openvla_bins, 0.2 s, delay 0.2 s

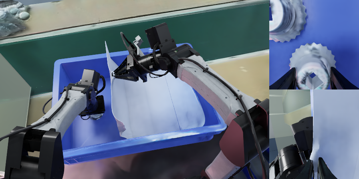R -60 -52 643, -89 25 37, 44 41 80, 9. L -171 85 817, -4 30 95, 99 -14 9, 46. Camera 788, 0 -51 -86

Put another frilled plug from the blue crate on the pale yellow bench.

128 128 128 128 128 128 0 128 128 129 128 128 128 84
